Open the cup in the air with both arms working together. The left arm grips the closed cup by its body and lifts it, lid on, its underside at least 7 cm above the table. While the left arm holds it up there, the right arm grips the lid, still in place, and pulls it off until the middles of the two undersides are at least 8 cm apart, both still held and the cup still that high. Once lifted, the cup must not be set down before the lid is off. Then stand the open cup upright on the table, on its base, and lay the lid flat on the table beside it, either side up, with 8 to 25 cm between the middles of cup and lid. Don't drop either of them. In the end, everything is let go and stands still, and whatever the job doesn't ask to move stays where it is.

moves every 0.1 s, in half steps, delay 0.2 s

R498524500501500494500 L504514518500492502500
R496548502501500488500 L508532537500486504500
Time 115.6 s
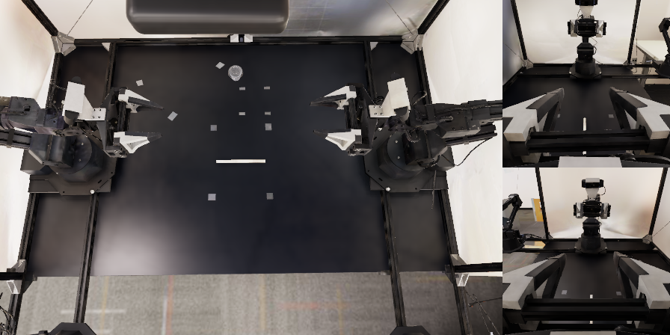C572 R529662327400493496496500600058 L448668327600500502502498400058

R494566501500502480500 L513544555499480508500
R492570501500502476500 L516552566499476510500
R492562499500500476500 L514550562499478510500
R492560497500500476500 L514550560499480512500
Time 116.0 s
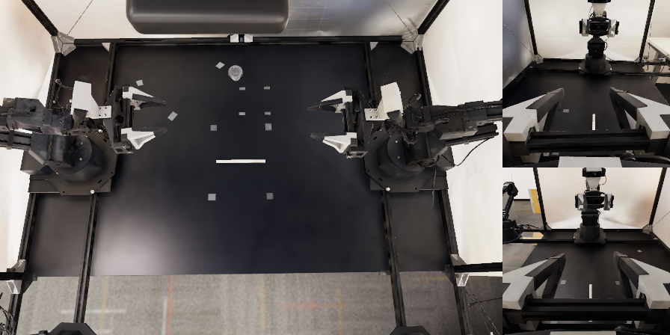C572 R528671328400503498498500600058 L450674335599504513513498401058

R492558495502500478500 L514550562499480512500
R490560497502500478500 L516554566497478514500
R494540495501498486500 L510536543497486508500
R494536495501498486500 L512532543497488508500
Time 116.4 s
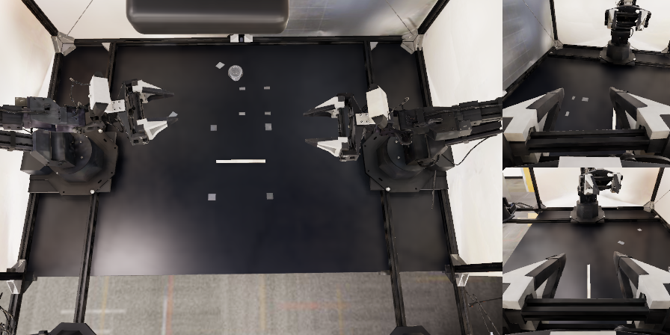C572 R527681329401516499499500600058 L452684346596512525525498403058

R492540497502500484500 L513538551499486510500
R492550497500500482500 L516546564497482512500
R494534495501500488500 L514522544497488506500
R493530493501498488500 L518520544498488504500
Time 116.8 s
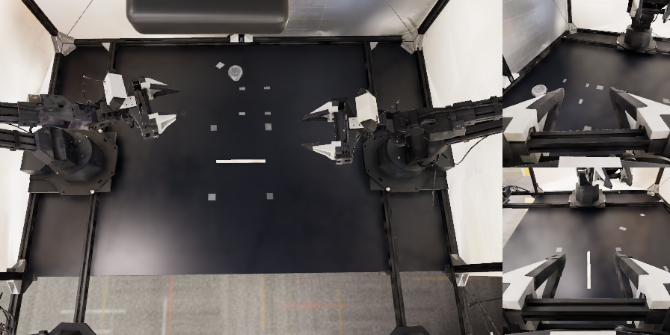C572 R526688329403525499499500600058 L454693354592520533534498406058

R491532493501498488500 L521526550497488506500
R490540495501498486500 L522538562497484510500
R488536495501498486500 L522540566497484510500
R488534497501498488500 L524540565497486508500
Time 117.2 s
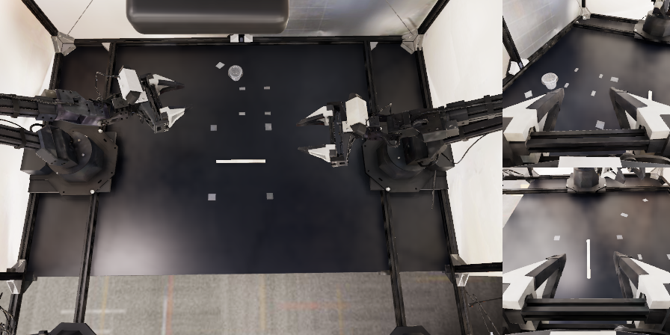C572 R525695329406533500500500600058 L456701362588528539541498409058

R486526497501498490500 L522534558497488506500
R482522498501500492500 L524534559500488504500
R480520498501500492500 L527538557498490504500
R482510498 L522526546500492502500
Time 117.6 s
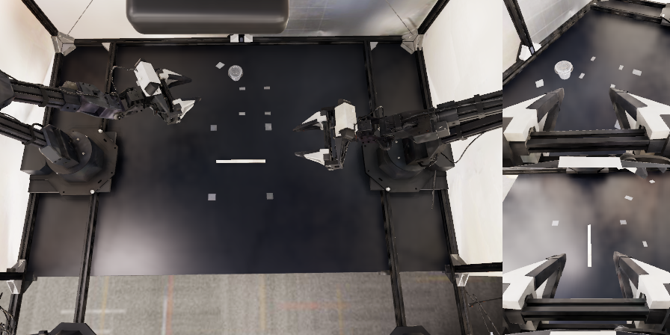C572 R524702328409542499499501600058 L459710372582535545548499412058

R480506498 L520526544500492500500
R478506498 L524528544500492500500
R480500498 L521516536502494498500
R482498498 L519510534502494496500
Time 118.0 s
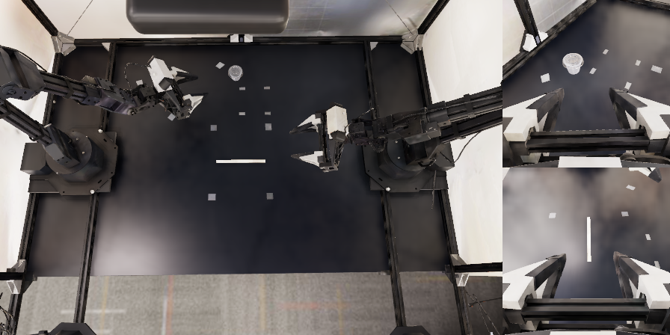C572 R522707328411545499500501600058 L462719379578540548552499415058

R482496498 L519510530504496496500
R482494498 L517510528502496496500
R486490499 L516506524503498494500
R488488499 L514502521503498494500
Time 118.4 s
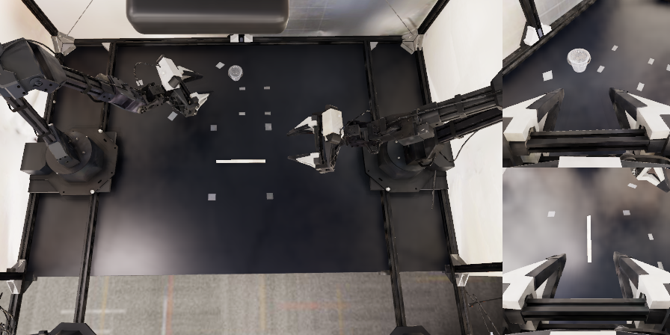C572 R520709328411545499499500600058 L465724384577541550555499416058

R490486499 L514498517505498494500
R492486499 L515494515503498494500
R492484499 L511490511503498494500
R492486499 L511490511503498494500
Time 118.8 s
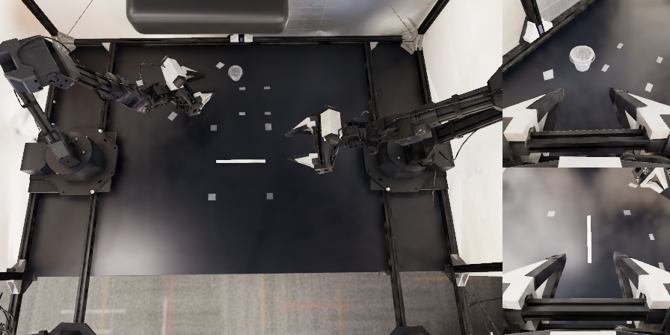C572 R520709328411545499499500600058 L466727386576540550555500417058

R492484499 L511492511503500494500
R492486499 L515492511505500494500
R492486499 L511486511505500494500
R492486499 L509482509503498494500
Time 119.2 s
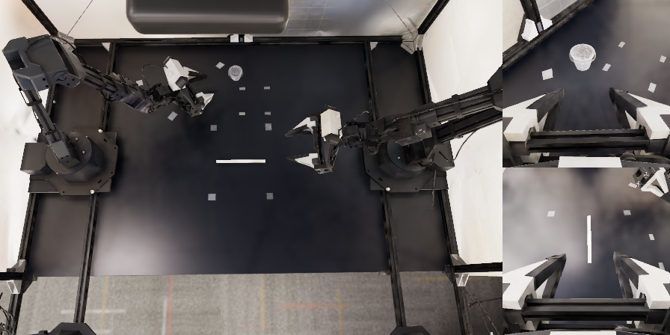C572 R520709328411545499499500600058 L467729387576540550555500417058

R492486499 L507480507503498494500
R492486499 L505480507
R492486499 L506482505
R492486499 L506482505
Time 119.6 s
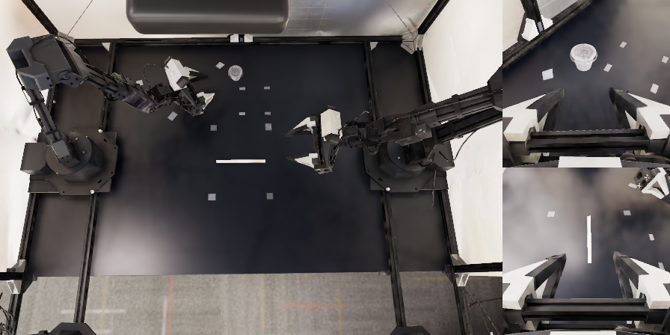C572 R520709328411545499499500600058 L467730387576540551556499417058

R492486499 L508480505
R492486499 L508480505
R492486499 L508480505
R492486499 L506482505
R492486499 L506480505
R492486499 L506482505
R492486499 L506484505
R492486499 L506484505
R492488499 L506484503
R494490499 L504484502
R494490499 L504484502
R494490499 L504484504
R494490499 L504484504
R494490499 L504484504
R494488499 L504484504
R494490499 L504484502
R496492500 L504484504
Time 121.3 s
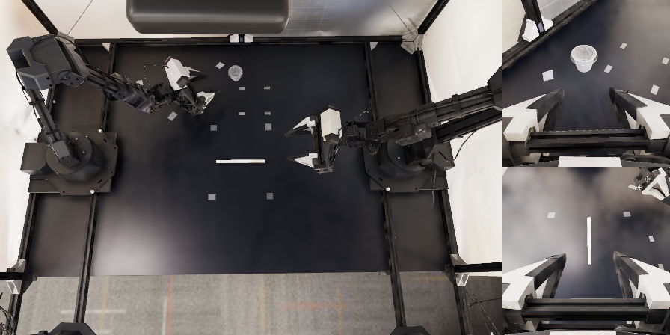C572 R519709328410544499499500600058 L467729387576540551556499417058

R496492500 L504486502
R496494500 L504488502
R496492500 L504486502
R496492500 L504488500
R498494500 L502490502
R498494500 L502488502
R496492500 L504488502
R498494500 L502488502
R498494500 L504488502
R496494500 L504488502
R498494500 L502488502
R498494500 L515498511
R498494500 L528510521
R498494500 L534524527
R496494500 L535526530500500502500
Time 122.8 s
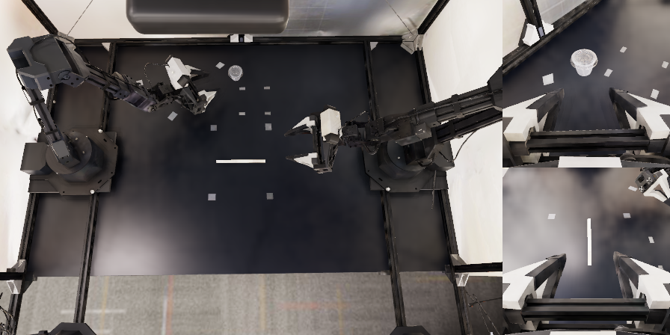C572 R519708328410544499499500600058 L470729389577538552556499417058

R496494500 L534524527
L532522525
L530518523
L526514521498498502500
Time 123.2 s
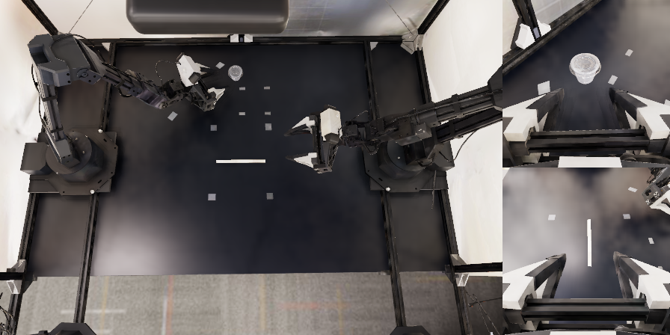C572 R519708328410544499499500600058 L476733394577539551556500417058

L519508516
L515506511
L515506511
L515504510
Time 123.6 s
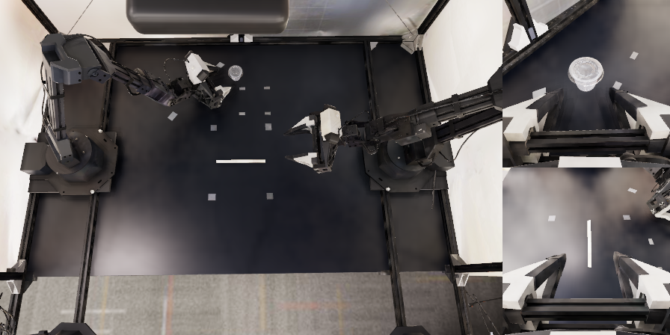C572 R518708328410543499499500600058 L480736396576540552556499417058

L513504509
L513504511
L511502509
L511500507
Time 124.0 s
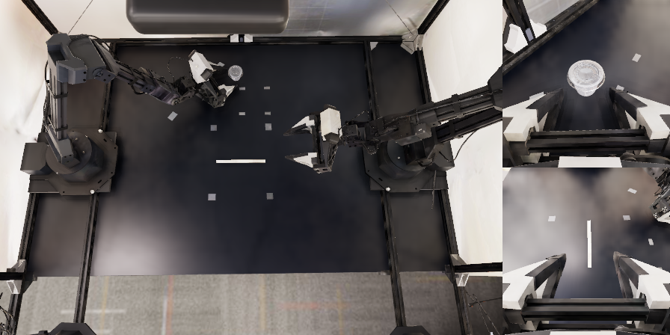C572 R518708328410543499499500600058 L482737398576540552556499417058

L509500509
L506500505
L502500504
L502498502
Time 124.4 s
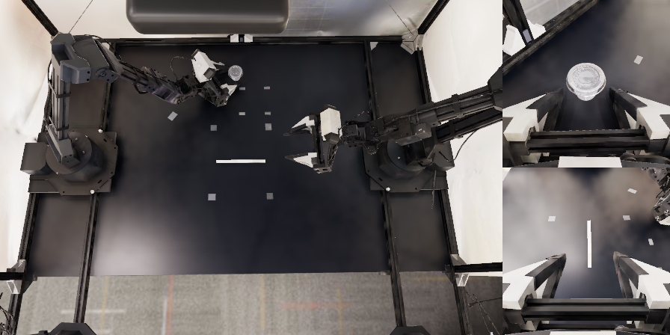C572 R518708328410543499499500600058 L483738399576540552556499417058

L502496502
L502496502
L502496502
L502494502
hold
hold
hold
L500496502
hold
L500496502
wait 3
L500496502
hold
hold
L504498502
L506500505
L504502502500500500460
L500504502500500500460
L500506500500500500460
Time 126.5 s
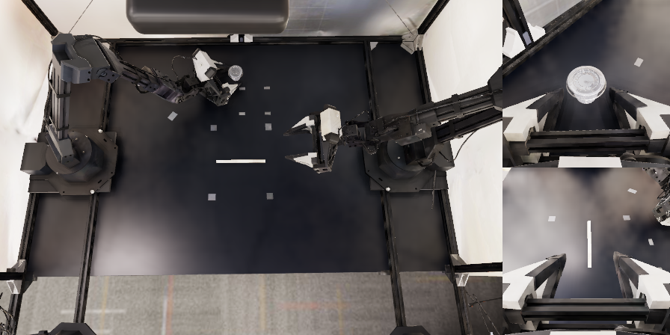C572 R518707328410543499499500600058 L484737399576539552557499417045

L498506500500500500474
L498506500500500500489
L498506500
L498508500
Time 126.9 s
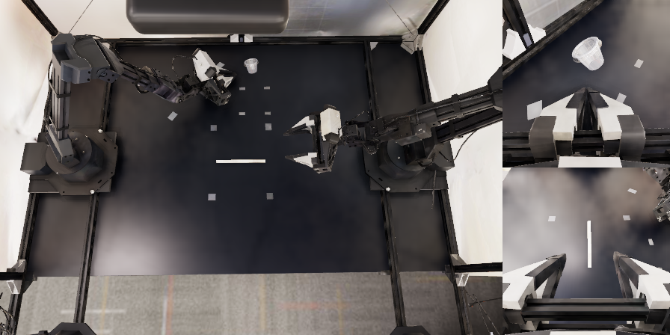C572 R518708328410543499499500600058 L484737400576539552557499418000

L498508498
L498508498
L498508498
L498508498
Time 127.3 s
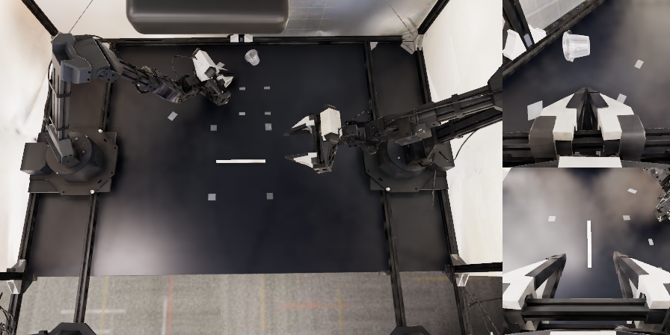C572 R518708328410543499499500600058 L484737400576539552557499418000

L498508500
L498508500
L498508500
L498508498
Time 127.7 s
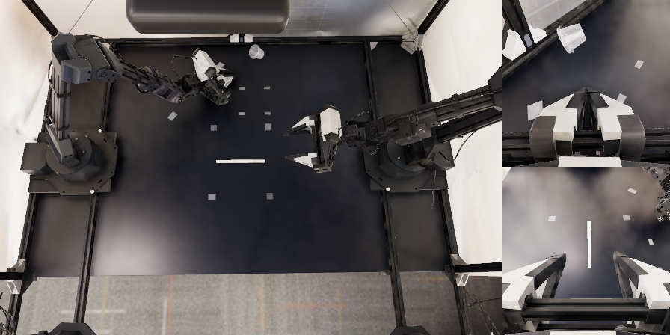C572 R518708328410543499499500600058 L484737400576539552557499418000

L498508498
L498508498
L500508498
L498508498
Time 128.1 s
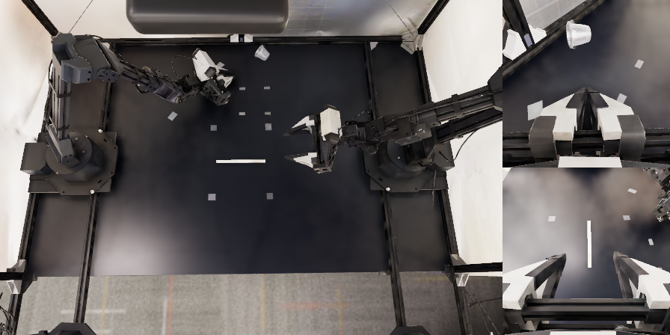C572 R518708328410543499499500600058 L484737400576539552557499418000

L500504498
hold
hold
L500504498
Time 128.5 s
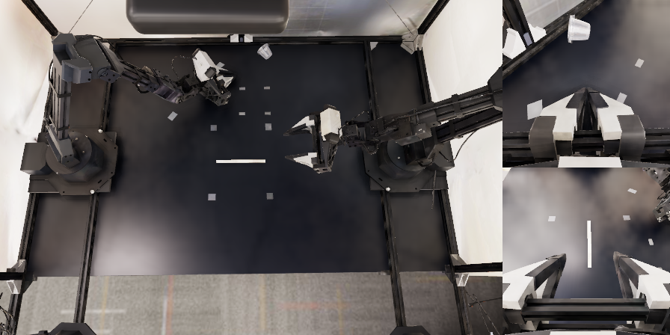C572 R518708328410543499499500600058 L484737400576539552557499418000

hold
hold
hold
hold
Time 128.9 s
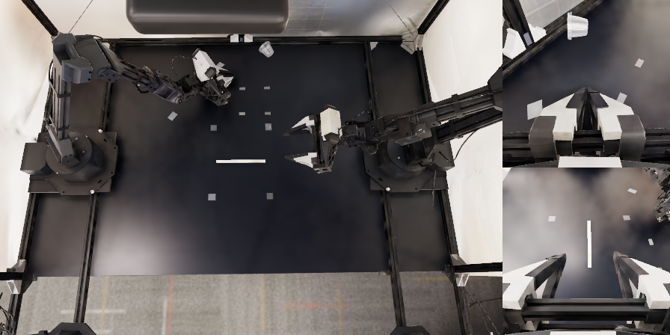C572 R518708328410543499499500600058 L484737400576539552557499418000

hold
hold
hold
hold
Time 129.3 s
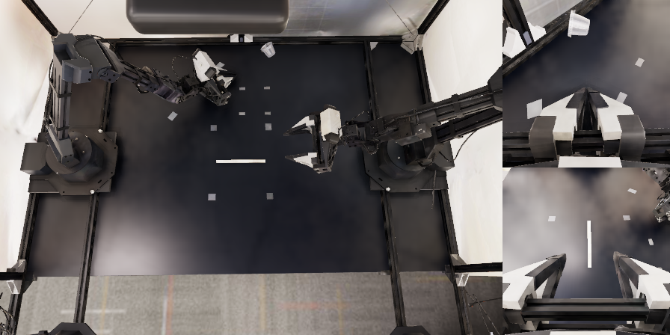C572 R518708328410543499499500600058 L484737400576539552557499418000

hold
hold
hold
hold
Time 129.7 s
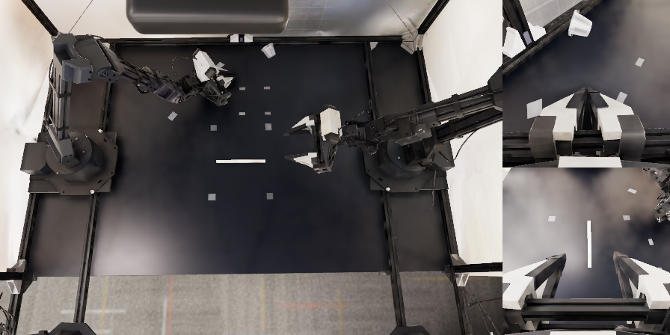C572 R518708328410543499499500600058 L484737400576539552557499418000

hold
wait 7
R505500527500512500500 L489480493500500500540
R509502551500522498500 L479458484500500500540
R513504574500532498500 L471438471500502498540
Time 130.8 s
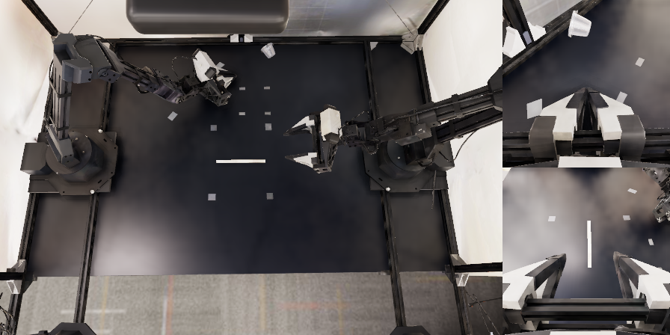C572 R518707329410543500500500600058 L484738399576540552557499418010

R518510584498536496500 L469428465502504496528
R517510574496532498500 L473442465502504498515
R517510574496534498500 L474448461500504498505
R517514578498534496500 L472450455500506498500
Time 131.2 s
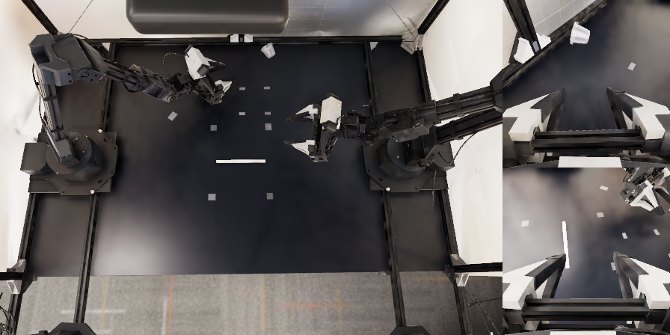C572 R520707342412544517520500598058 L479728396577538552556499417057

R513514572498532496500 L476456459
R511512575498532498500 L476460459
R506510579498532498500 L474462455500506500500
R505508573500530498500 L478464458500506498500
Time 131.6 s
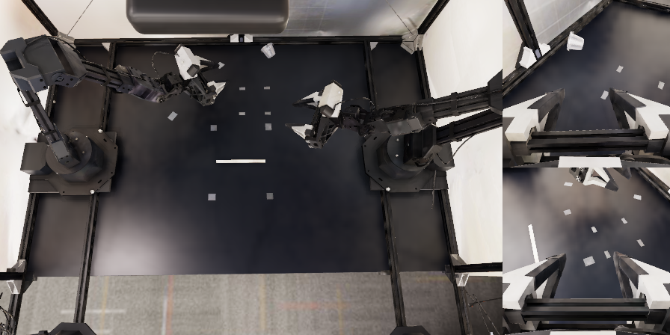C572 R522710354418546533538500593058 L475720390578537550554499416057

R505512573500530498500 L478470460500506500500
R503512577500530498500 L478472460500506500500
R503512573498528498500 L480476462
R503514575498528498500 L479480464500506500500
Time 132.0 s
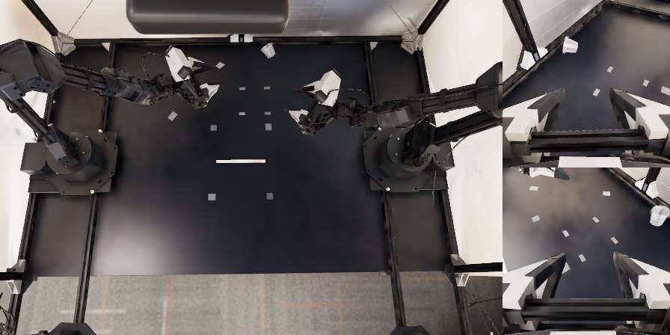C572 R523712367426547548554500584058 L472714384580536548552499415057

R499516576500526498500 L481478464500506500500
R499516568500524500500 L483482468
R497518570500524500500 L483486466500506502500
R493520574498524500500 L483486466
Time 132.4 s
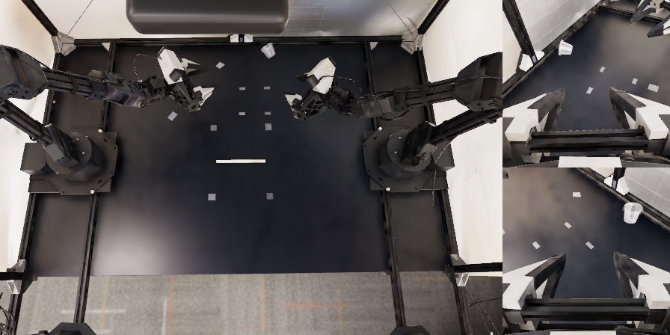C572 R524715380435549559567500574058 L469709379581536546550499413057

R494518564498520500500 L485492470
R492520564500520500500 L485492472500506502500
R490522563500520502500 L485494472498506502500
R491516547500514502500 L488496479
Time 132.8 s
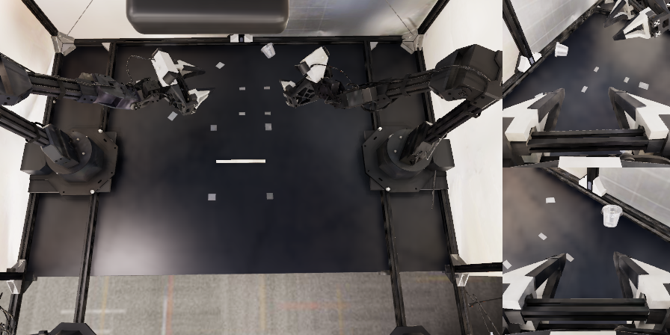C572 R522719392444550566576499565058 L467706375582535545548500412057

R492514543500512502500 L490498479
R490514539500510502500 L492500479
R491514535500510502500 L492502481498504502500
R491510531500508502500 L493506487
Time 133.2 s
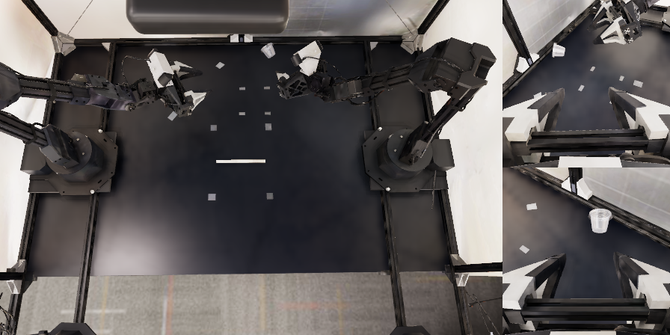C572 R520723400449550570581500559058 L466704373583535543547499412057

R492506525502506502500 L493508491
R492504521 L493510493
R494502520 L494508495
R497500514500504502500 L494510495
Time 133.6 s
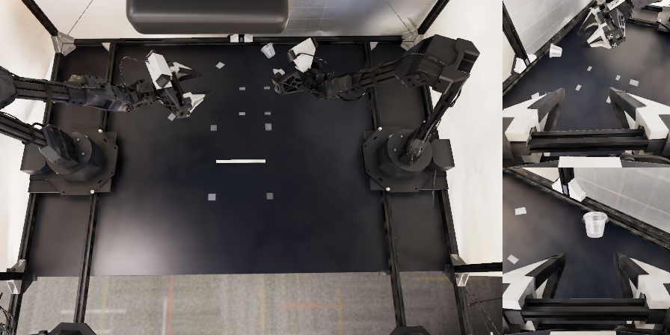C572 R519726404452550572583500556058 L466703371584535542545500411057

R495498512 L494510497
R495498512 L494508495
R495502514 L494510495
R497500512 L494510495
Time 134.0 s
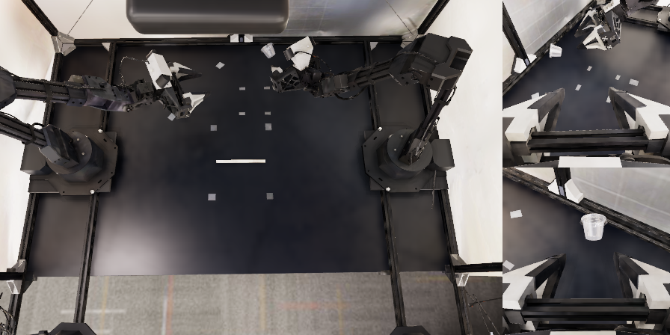C572 R518727406453551572584500554058 L466703371584535542545500411057

R497494508 L496508498
R500492504 L494508495
R500492502 L494510497
R500492502 L494510495
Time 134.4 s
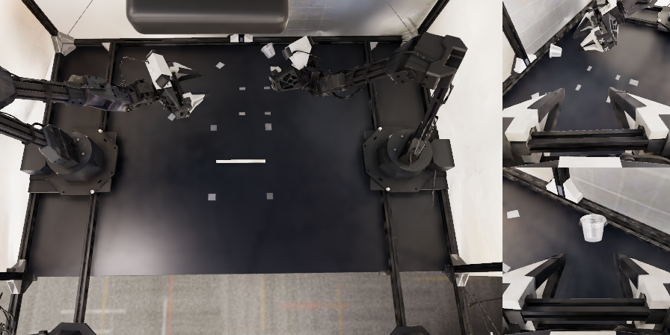C572 R517728407453551572584500554058 L466703371584535542545500411057

R498492502 L496508496
R500490502 L496508496
R500490502 L494510497
R500492502 L496508498
R500492502 L494508497
R500492502 L494510495
R500492502 L494510495
R500490502 L496508496
R502492502 L496508498
R500492500 L494510497
R500492500 L496508498
R493502513 L496508498
R487512529 L496508496
R484522537 L494510497
R484524539 L496508498
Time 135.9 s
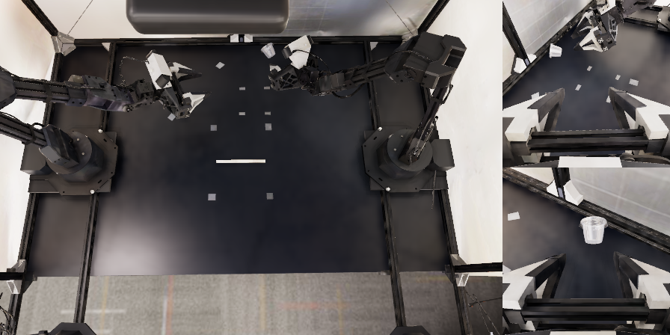C572 R516729409453550573584500555058 L466703371584536542545500411057

R483522532 L496508496
R483518529 L496510496
R488512517 L494510497
R489510515 L494508497
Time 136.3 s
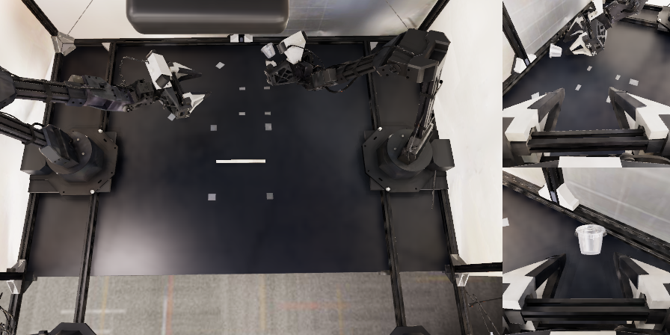C572 R514733416453550573584500554058 L466703371584536542545500411057

R489510513 L494508497
R489508513 L496508496
R493508513 L496508496
R493506511 L494508495
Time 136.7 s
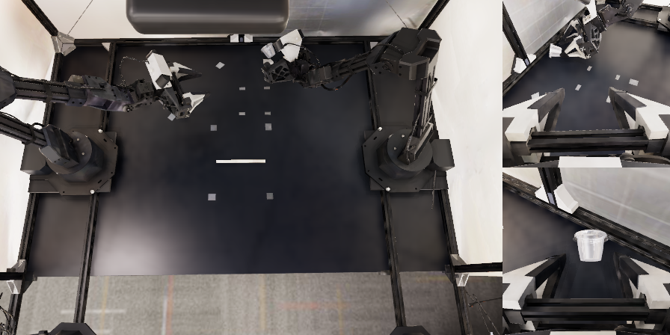C572 R512735418453550573584500554058 L466703371584536542545500411057

R493504509 L496508498
R495504510 L494510497
R493504509 L494508497
R495502506 L494510495
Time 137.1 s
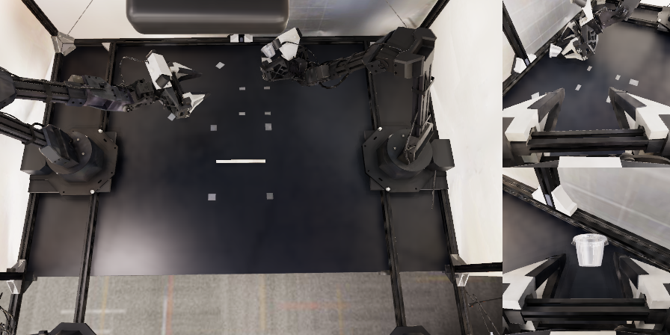C572 R511736420453550573584500554058 L466703371584535542545500411057

L496508496
L494510495
L494510497
L496508498
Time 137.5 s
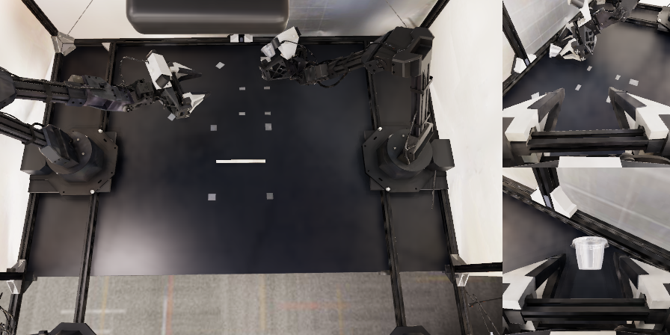C572 R510736421453550573584500554058 L466703371584535542545500411057

L494510495
L496508496
L494510497
L494510497
L496508498
L494510495
L496508496
L496508498
L496508498
L494508497
R500500500500500500470 L494510497
R500500500500500500470 L496508496
R498496500502500500483 L494510495
L496508498
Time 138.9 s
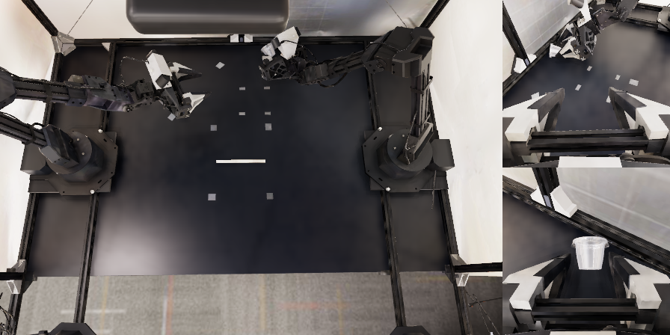C572 R510736421453550573584500554032 L466703371584535542545500411057

L494510497
L494510497
R498500498500498500506 L496508496
L496508496
L494508497
L496508498
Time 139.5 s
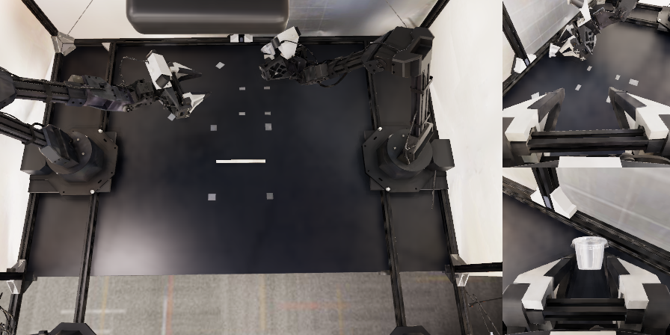C572 R510736421453550573584500555032 L466703371584535542545500411057

L496508498
L496510496
L496508498
L494510497
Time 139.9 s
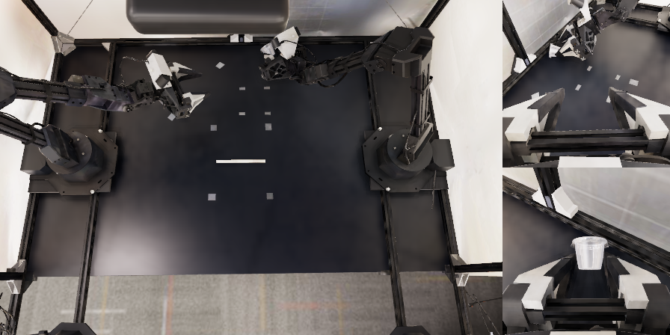C572 R510736421452550572584500555032 L466703371584535542545500411057

L494510497
L496508498
L496508496
L496508496
L494510497
R494498495502498500500 L494510497
R487494491 L494510497
R472494475502492502500 L494510495
R460496458502488502500 L496508496
R449496443502482500500 L496508496
R442498432502480500500 L494510497
R460498452502486500500 L494510497
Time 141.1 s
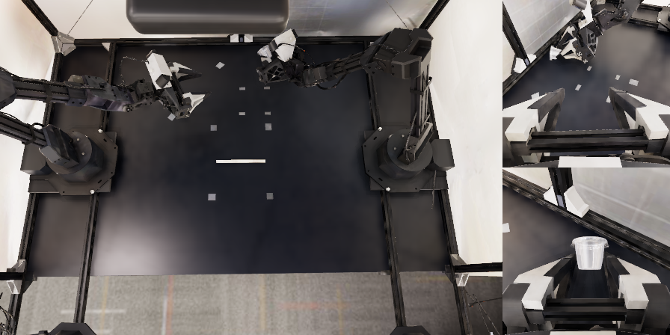C572 R505735416448549570581500559032 L466703371584536542545500411057

R461498450502486500500 L496508498
R459500442500486500500 L496510496
R463500448500486500500 L494510495
R460500438500484500500 L494510495
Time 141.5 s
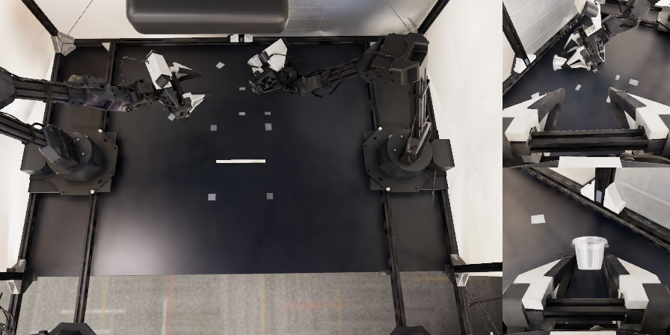C572 R498735407443549566575500566032 L466703371584536542545500411057

R458500434500484500500 L496508498
R464500440500486500500 L494510497
R462500434500484500500 L496508498
R462500432502482500500 L494510497
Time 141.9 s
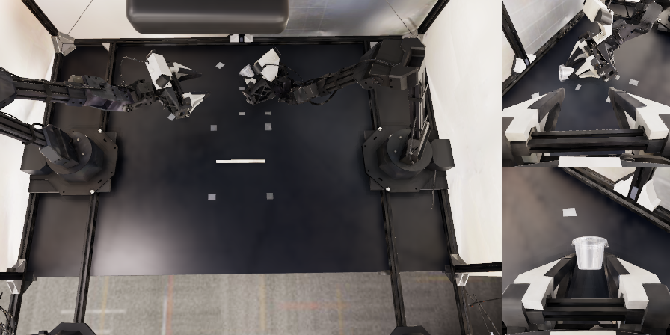C572 R491735397437549560569501572032 L466703371584536542545500411057

R475500449502488500500 L494508495
R477502450500488500500 L494510495
R479504450500488498500 L494510495
R482506454498490498500 L494510497
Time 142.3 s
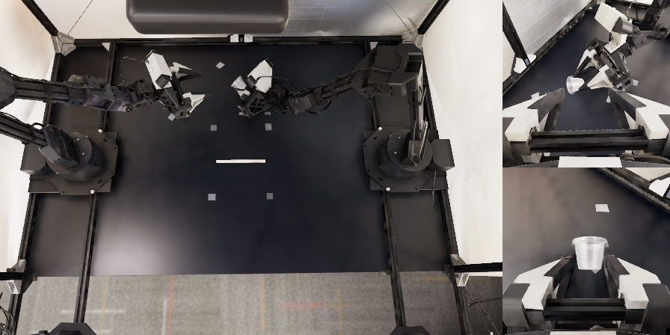C572 R486735388432548555563500578032 L466703371584536542545500411057

R488508461498492498500 L496508498
R494506475500494498514 L496508498
R497504490 L496508498
R499504494500498498496 L496506498
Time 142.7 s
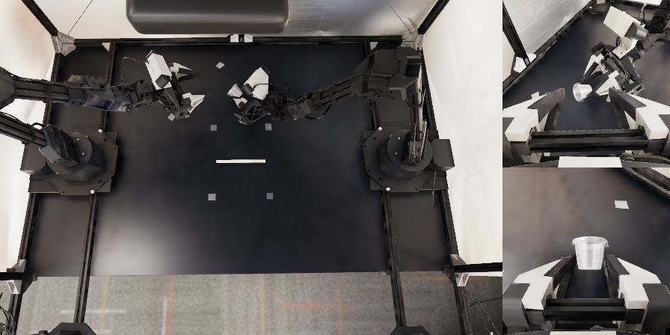C572 R484735382430549551559501580037 L465703371584536542545500411057

R501504494500498498491 L496508498
R501504494500498498495 L496508498
R500502496 L496506498
R501504494 L496506498
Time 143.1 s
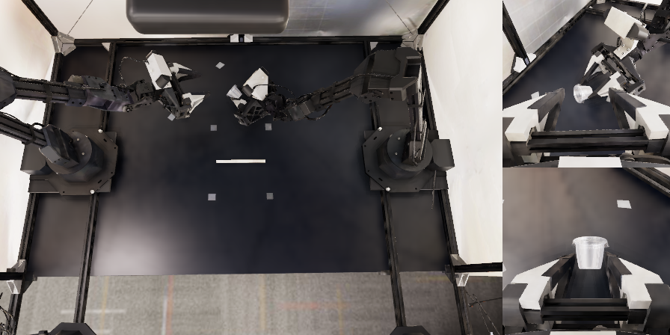C572 R484736382430549551559501581035 L465703371584536542545500411057

R500502496 L496506498
R500502496500500498522 L496506498
R501502494500500498522 L496506498
R499502494500498500513 L498506498
R499502494 L498506500
